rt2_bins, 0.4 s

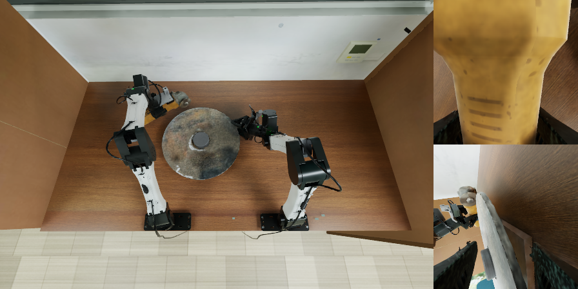R 437 -54 70, 42 81 -42, -24 -35 -91, 60. L 537 326 67, 34 -12 -93, -81 -55 -22, 61. Camera 10 31 897, 37 1 -93, 0 -100 -1

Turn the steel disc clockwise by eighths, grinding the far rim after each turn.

0 127 128 127 128 128 128 89 128 128 128 128 128 128 202
